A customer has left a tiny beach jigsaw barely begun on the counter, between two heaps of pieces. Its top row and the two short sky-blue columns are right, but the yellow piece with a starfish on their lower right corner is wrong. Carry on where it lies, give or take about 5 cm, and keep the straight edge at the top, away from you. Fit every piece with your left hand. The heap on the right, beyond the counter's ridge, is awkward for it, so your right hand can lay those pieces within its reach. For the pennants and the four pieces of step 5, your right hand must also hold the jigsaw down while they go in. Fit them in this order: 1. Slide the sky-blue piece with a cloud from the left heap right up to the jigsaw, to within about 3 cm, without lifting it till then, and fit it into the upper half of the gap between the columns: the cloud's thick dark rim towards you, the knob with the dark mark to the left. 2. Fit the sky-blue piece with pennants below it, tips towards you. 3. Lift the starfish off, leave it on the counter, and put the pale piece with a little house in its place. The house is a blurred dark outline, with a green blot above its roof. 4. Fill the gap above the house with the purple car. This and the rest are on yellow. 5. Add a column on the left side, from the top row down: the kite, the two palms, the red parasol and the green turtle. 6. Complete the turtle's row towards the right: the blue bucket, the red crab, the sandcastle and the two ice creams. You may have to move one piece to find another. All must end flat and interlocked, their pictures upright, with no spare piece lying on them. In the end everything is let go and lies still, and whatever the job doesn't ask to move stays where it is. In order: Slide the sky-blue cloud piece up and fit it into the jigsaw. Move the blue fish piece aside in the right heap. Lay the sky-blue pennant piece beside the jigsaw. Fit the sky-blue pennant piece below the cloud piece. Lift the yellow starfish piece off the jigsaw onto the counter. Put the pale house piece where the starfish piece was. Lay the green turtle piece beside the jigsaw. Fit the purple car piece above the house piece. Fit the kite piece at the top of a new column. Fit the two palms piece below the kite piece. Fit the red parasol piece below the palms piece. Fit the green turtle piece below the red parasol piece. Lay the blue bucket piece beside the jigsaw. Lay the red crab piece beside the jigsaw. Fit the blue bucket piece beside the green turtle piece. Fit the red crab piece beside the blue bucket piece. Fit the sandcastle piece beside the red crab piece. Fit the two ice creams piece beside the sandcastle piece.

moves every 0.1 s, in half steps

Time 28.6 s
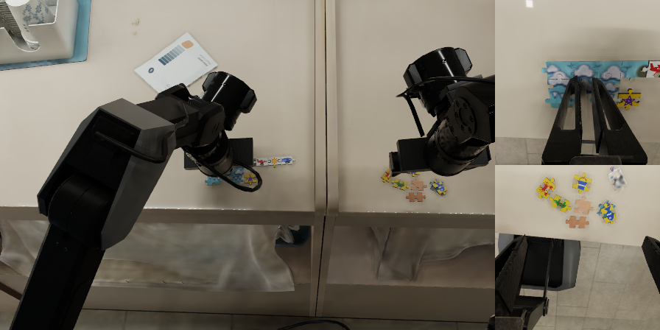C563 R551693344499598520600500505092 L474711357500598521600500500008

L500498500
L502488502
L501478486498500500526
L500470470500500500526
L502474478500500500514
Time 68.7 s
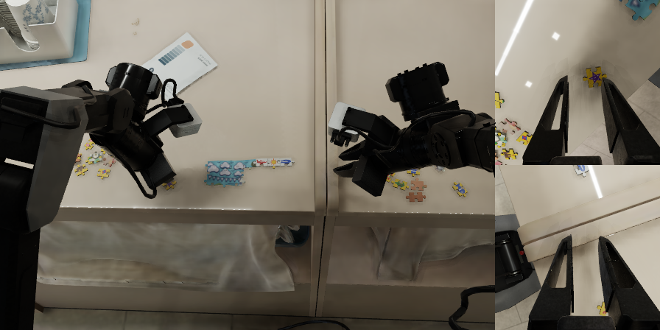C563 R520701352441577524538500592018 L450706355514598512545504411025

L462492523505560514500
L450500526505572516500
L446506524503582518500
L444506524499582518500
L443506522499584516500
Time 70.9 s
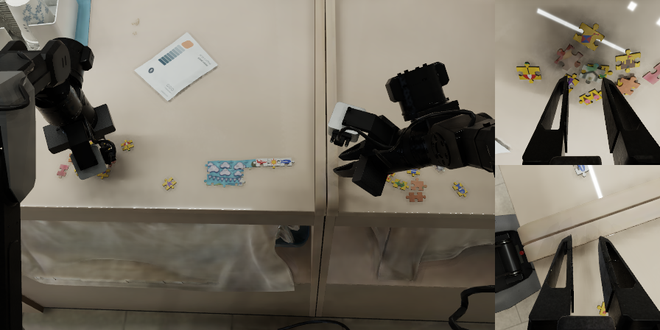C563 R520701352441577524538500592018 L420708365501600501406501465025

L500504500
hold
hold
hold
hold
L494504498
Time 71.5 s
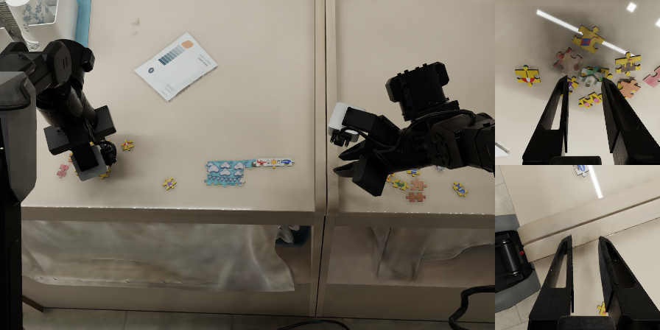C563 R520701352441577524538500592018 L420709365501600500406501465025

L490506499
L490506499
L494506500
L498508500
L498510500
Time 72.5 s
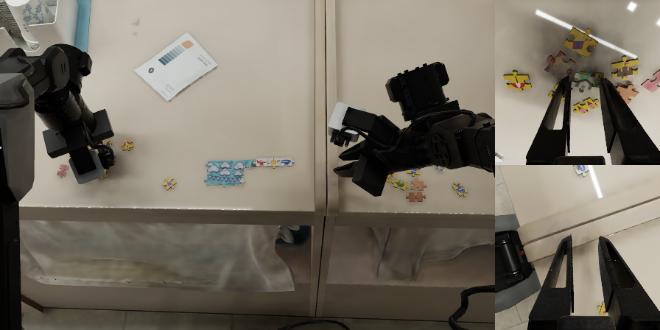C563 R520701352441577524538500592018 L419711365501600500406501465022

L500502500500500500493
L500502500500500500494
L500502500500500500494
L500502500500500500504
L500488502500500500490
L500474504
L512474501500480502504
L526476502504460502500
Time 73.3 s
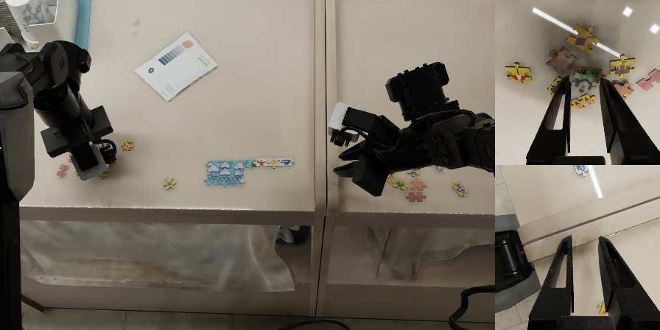C563 R520701352441577524538500592018 L419709365500600500411500455022

L544478499504446502500
L556474500504438502500
L566480499504426502500
L572488499506416502500
L578492496506414502500
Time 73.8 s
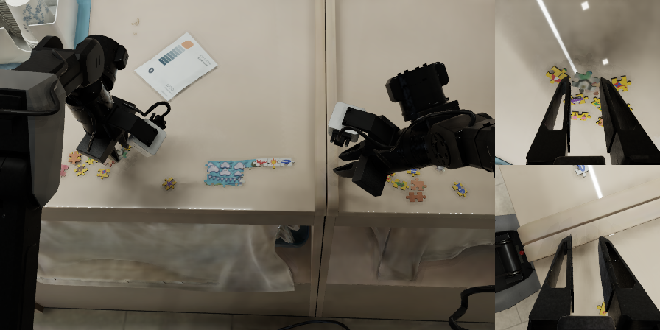C563 R520701352441577524538500592018 L433707364498600501464501407022

L580494494506414502500
L582494492506414500500
L581496488506416498500
L581498484504416498500
L581498484506414498500
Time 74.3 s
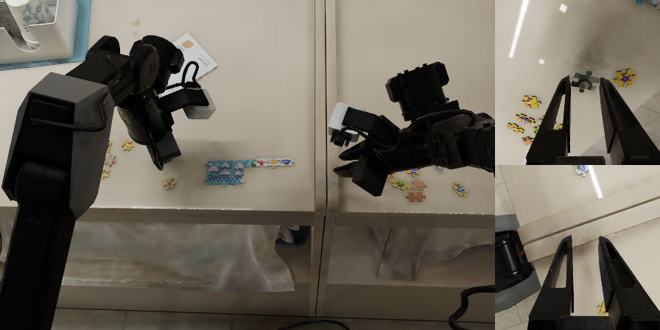C563 R520701352441577524538500592018 L452706361497600504548505412022

L581498480506414498500
L581496480506414496500
L583496480506414494500
L581496478506414494500
L575498477506424494500
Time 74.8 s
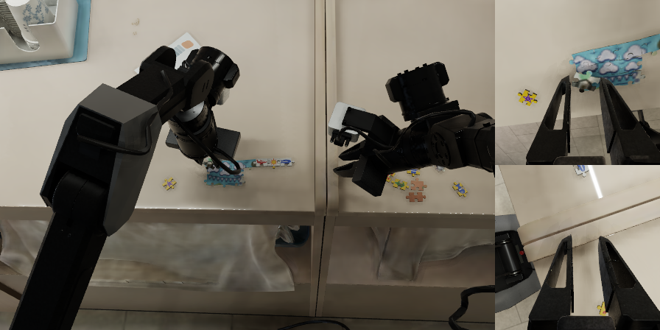C563 R520701352441577524538500592018 L470706356498600505598503479022

L567498477504432496500
L555496482504442496500
L549496484504452496500
L533506486502476498500
L521514486
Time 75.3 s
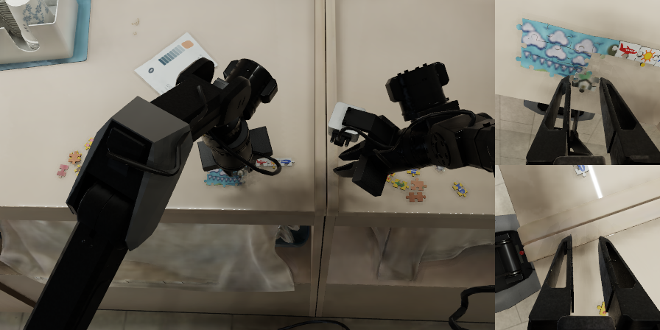C563 R520701352441577524538500592018 L481706353499600507598499521022

L513518491
L511518491
L508510493
L506502496
L504498498
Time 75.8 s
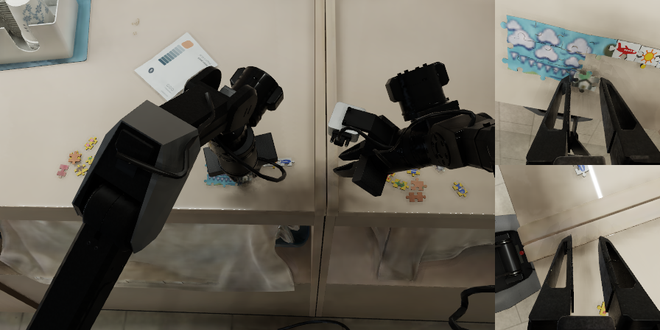C563 R520701352441577524538500592018 L483709352499600507598499520022

L504496498
L504498498
L504496498
L504496498
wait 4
L502502498500496500500
L504506494500492500500
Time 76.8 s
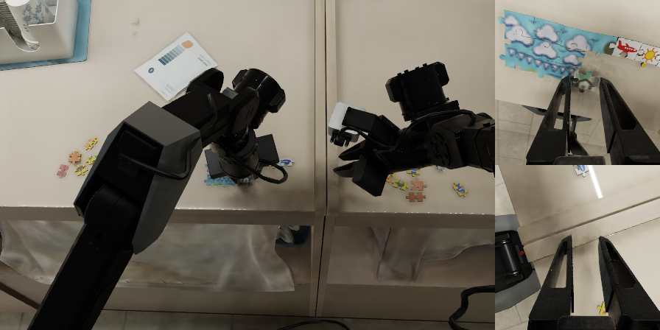C563 R520701352441577524538500592018 L483710351499600507597500523022

L506508494
L506508496
L504504500
hold
hold
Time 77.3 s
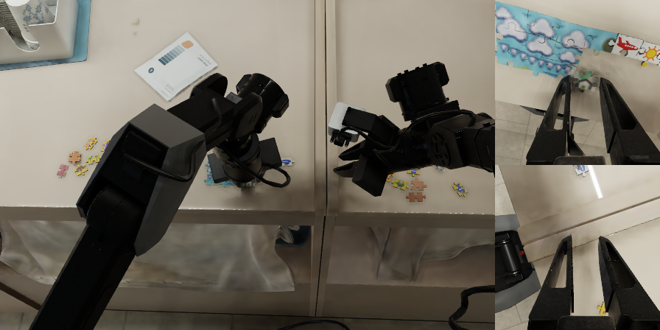C563 R520701352441577524538500592018 L484711350499600507597500524021

hold
L500500500500500500514
hold
L500500500500500500496
L500500500500500500490
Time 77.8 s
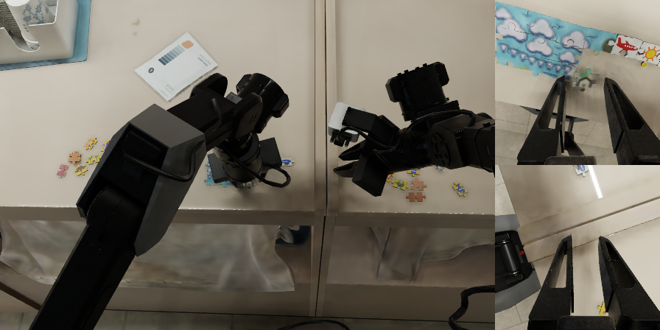C563 R520701352441577524538500592018 L484711350499600507597500524027

L500500500500500500495
hold
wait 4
L502492502
L504484504
L500488506500500500485
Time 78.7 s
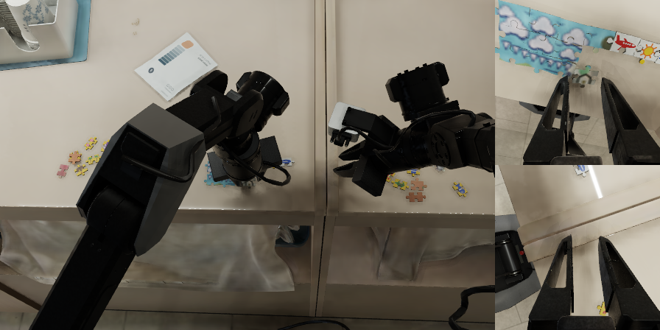C563 R520701352441577524538500592018 L484709351499600507597500524020

L497496508500500500485
L494510502500500500492
L494516502
L494514502
L496512502
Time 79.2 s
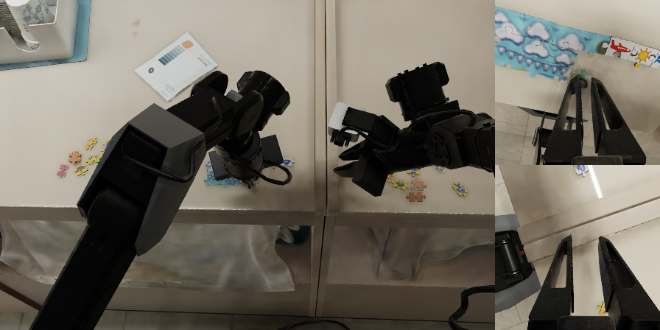C563 R520701352441577524538500593018 L485710351499600508597499524007

L496512502
L494510500
L496500502
L498490504
L501482488498500502527
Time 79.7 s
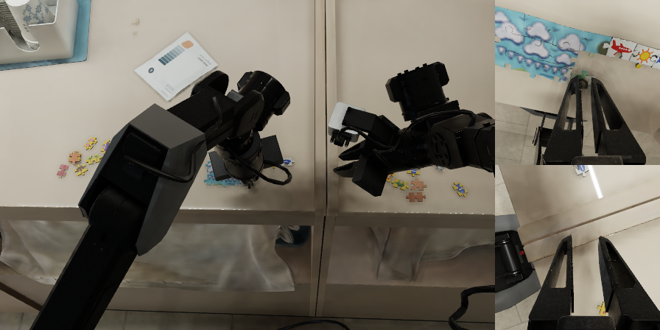C563 R520701352441577524538500593018 L485711351499600507597499524007

L504474474498500500527
L506476477500500500514
L505486490
hold
hold
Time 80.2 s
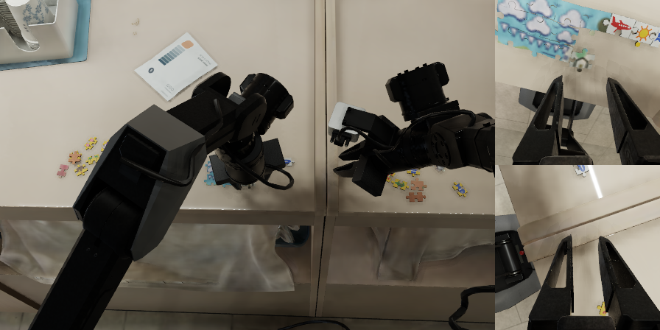C563 R520701352441577524538500593018 L485707348499600507597500524033

hold
hold
L504496496496512498476
L509494487492524499476
L511492483490528499487
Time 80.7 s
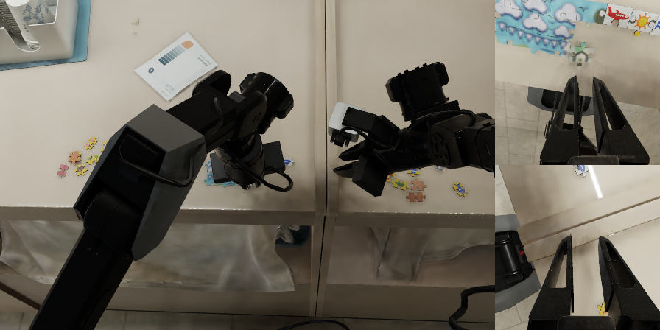C563 R520701352441577524538500593018 L486706347499600504599500513009

L515496481490530497500
L505510490492518499500
L496520500
L492522505
L490520505
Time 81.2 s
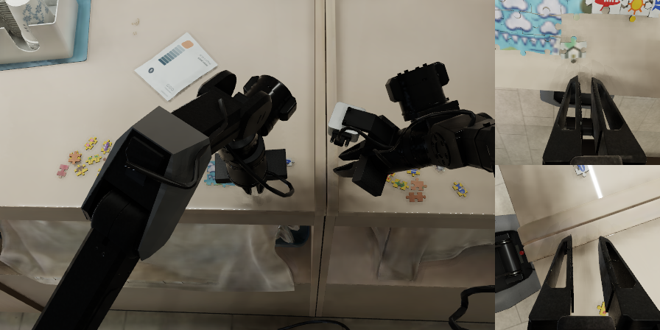C563 R520701352441577524538500593018 L487708345500600500600500503008

L492510507
L494506502
L496502500
hold
hold
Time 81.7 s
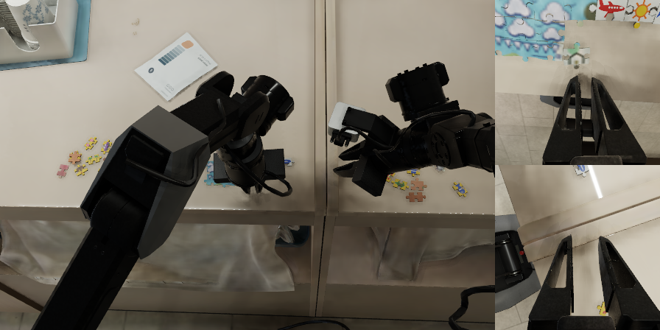C563 R520701352441577524538500593018 L486709346500600501600500503008

hold
hold
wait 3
L494506502500498500500
L486510507500496500500
L488510505
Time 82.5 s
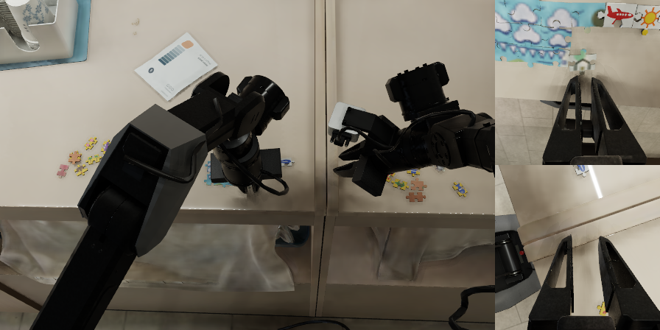C563 R520701352441577524538500593018 L484711347500600500600500504008

L494508502
L500508500
L500510498
L500512498
L500510498
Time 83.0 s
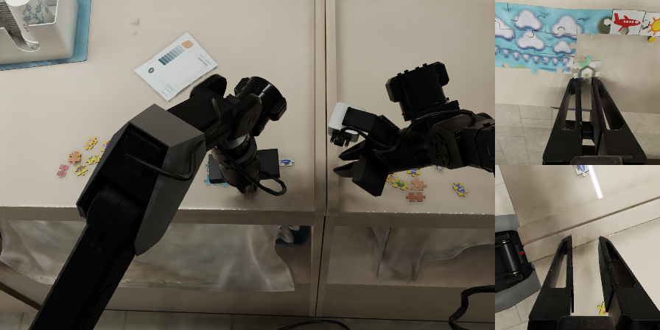C563 R520701352441577524538500593018 L484712347501600501600499504008

L500508498500500500492
L500508498500500500492
L502508496
L500506496
L502504500
L504498502
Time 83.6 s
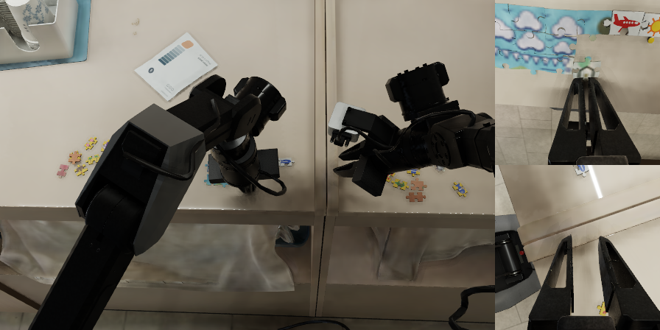C563 R520701352441577524538500593018 L484712347501600501600499504003

L504496502
L502494500
L502486500
L502476500
L502480502
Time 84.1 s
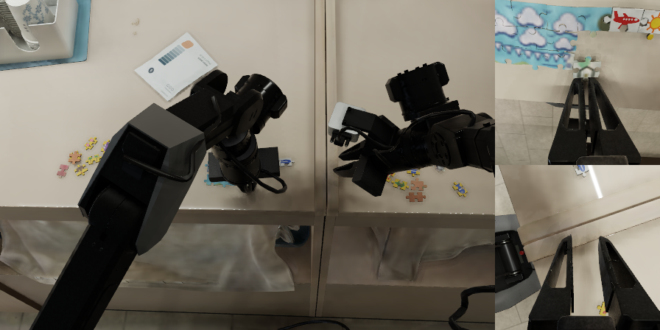C563 R520701352441577524538500593018 L484711347500600500600500504003

L504488502
L502490500
L502490500
L502492500
L502492500
L502494500
L502494502
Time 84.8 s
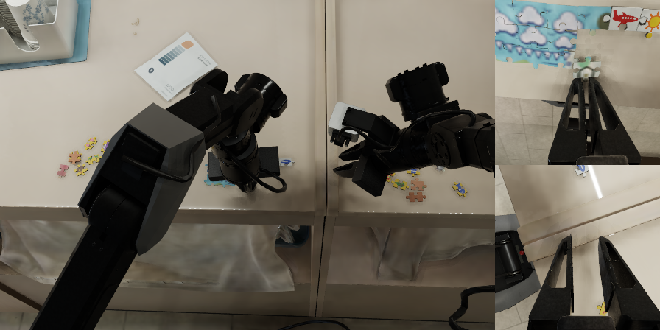C563 R520701352441577524538500593018 L484710347500600500600500504003

L502494502
hold
hold
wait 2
L477496510
L451490518
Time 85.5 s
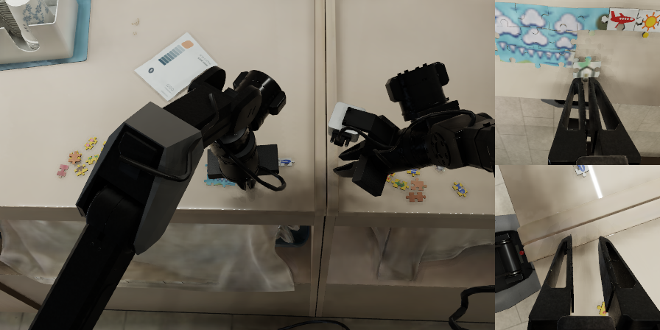C563 R520701352441577524538500593018 L482709348500600500600500503003

L408486529500500500498
L380490533500502500498
L365496522
L364498512500500500498
L388500498
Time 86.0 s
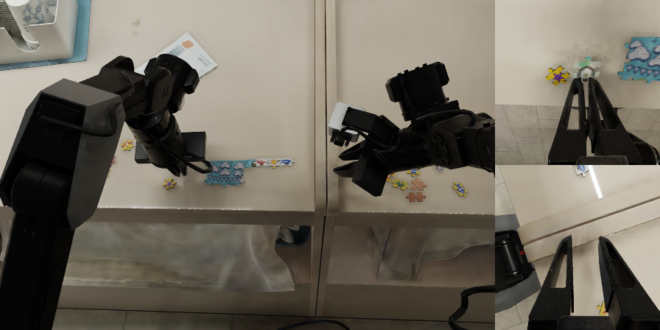C563 R520701352441577524538500593018 L454707354501600501600499499003

L409500492
L445512494
L470524498
L482528501
L484526499
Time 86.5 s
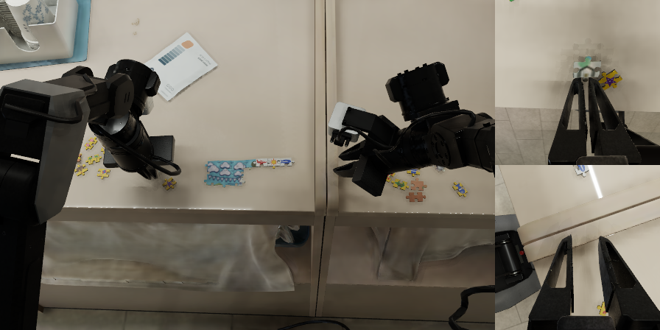C563 R520701352441577524538500593018 L445708353501600502600499500003

L486524497
L492522497
L496516498
L496512498
L496508498498502502514
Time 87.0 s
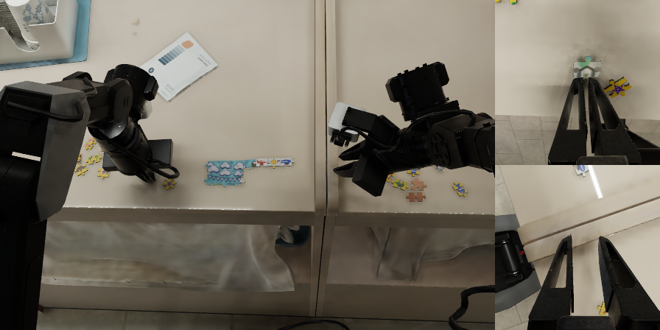C563 R520701352441577524538500593018 L444711353501600501600499500005

L496508498498502502507
L496508498
L496506496
L498496500
L500486504
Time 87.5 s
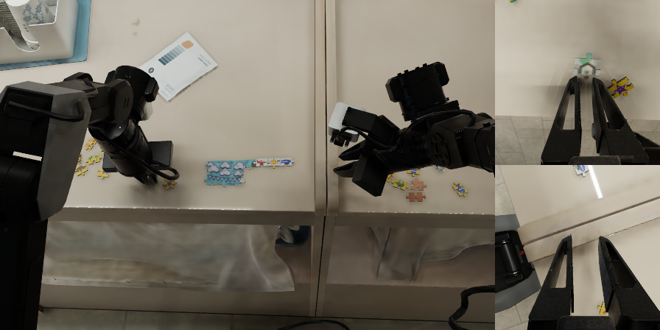C563 R520701352441577524538500593018 L443712353501600500600499500009

L500480502
L500474504
L500482502
L500488504
L500494502
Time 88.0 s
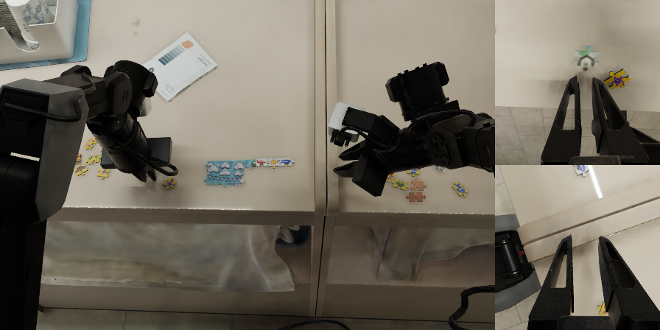C563 R520701352441577524538500593018 L444709353500600499600500500009

L500494502
L500494502
L500494502
L500496502
hold
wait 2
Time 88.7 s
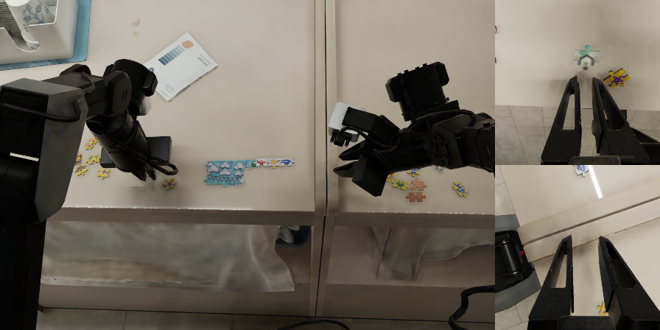C563 R520701352441577524538500593018 L444709353500600499600500500009

L526496502504508500521
L553494506508514499521
L599492505514528497511
L627492503520536497500
L640492494520538497500
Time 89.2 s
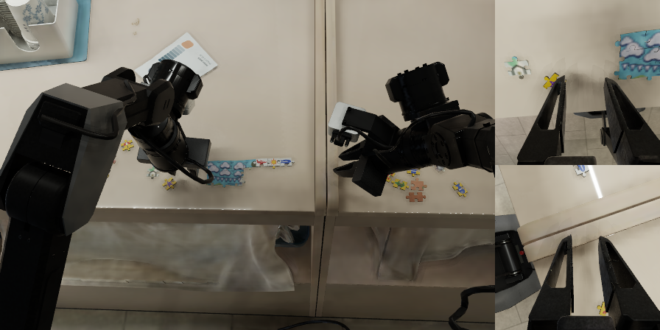C563 R520701352441577524538500593018 L462707353502600509598500481029

L639492486520538495500
L613496484516530495500
L589500484510522497500
L542510493506512498500
L506522500
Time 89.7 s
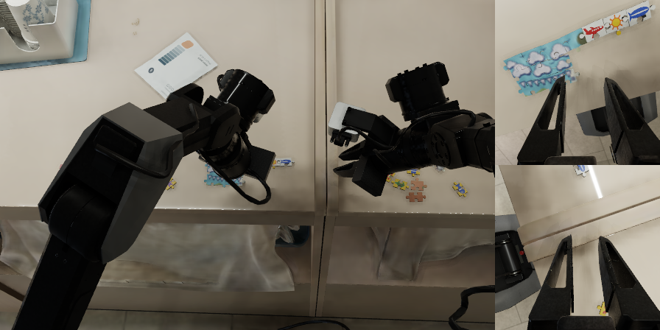C563 R520701352441577524538500593018 L484704352509598520592499462029

L486528501
L484526501
L490520501
L494514498
L498508498
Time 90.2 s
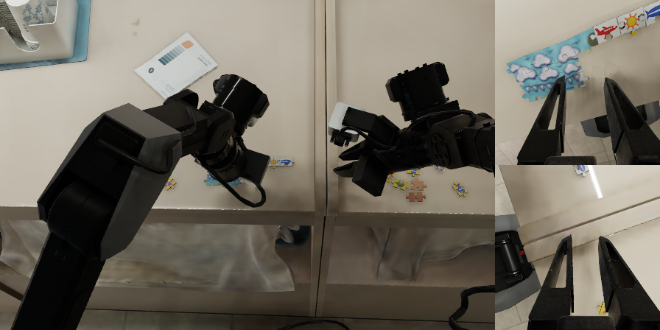C563 R520701352441577524538500593018 L482708352509598520592500462029

L498508498
L498508498
L498506500
L498504500
hold
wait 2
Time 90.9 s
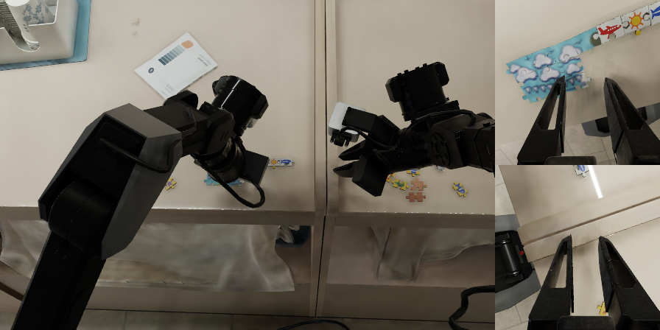C563 R520701352441577524538500593018 L481709352508598519592500462029

L492504501500500500479
L484508501500500500479
L486510501498498500490
L496508500
L502508500
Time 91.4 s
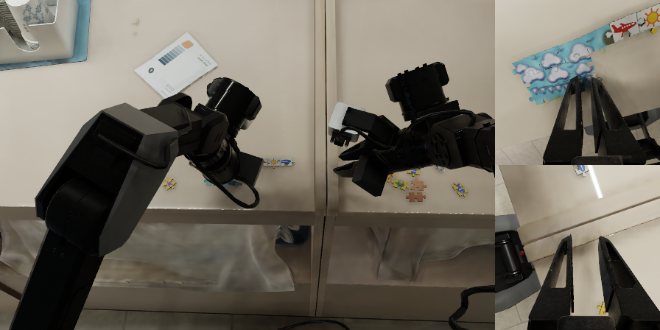C563 R520701352441577524538500593018 L479710352508598518593499462007

L502512498
L502508500
L500506498
L502506500500490502500
L502506500500482502500
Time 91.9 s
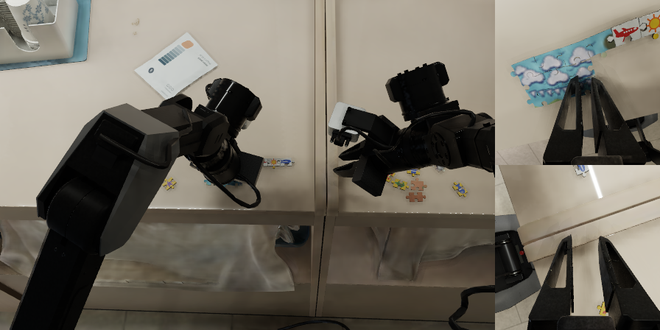C563 R520701352441577524538500593018 L479711353508598519594499465007

L500506498500488502500
L500508496
L500504496
L502500498
L504494502
L504490504502500500500
